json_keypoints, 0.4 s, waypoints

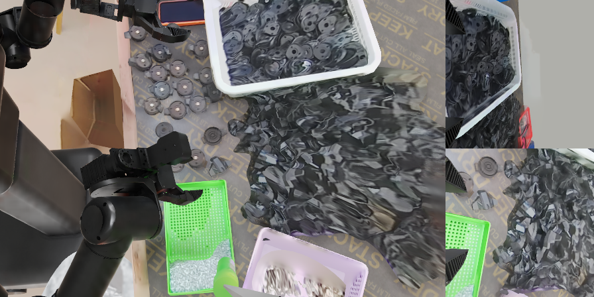R 441 -119 129, 58 16 -80, 22 -98 -3, 69. L 475 228 209, 95 -14 -26, -14 -99 0, 94. Camera 482 -417 1071, 3 35 -93, 100 -7 0
{"right": {"points": [371.2, -137.9, 224.4, 431.6, -75.6, 130.4, 451.1, -162.1, 127.5]}, "left": {"points": [360.7, 244.3, 241.2, 467.0, 171.0, 209.6, 483.4, 284.2, 209.3]}}

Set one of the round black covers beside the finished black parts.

{"right": {"points": [426.7, -51.5, 213.7, 459.5, -0.5, 102.2, 475.8, -81.4, 100.6]}}
